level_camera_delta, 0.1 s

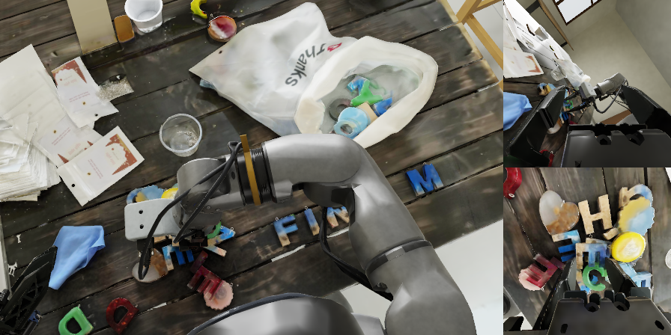R -100 675 119, -21 98 -2, -11 0 99, 41. L -251 543 57, 53 -12 84, 35 -87 -35, 81. Camera 701, 0 95 32, 100 0 0

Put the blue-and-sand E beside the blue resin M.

R498482500500500500459 L500500500500500500501
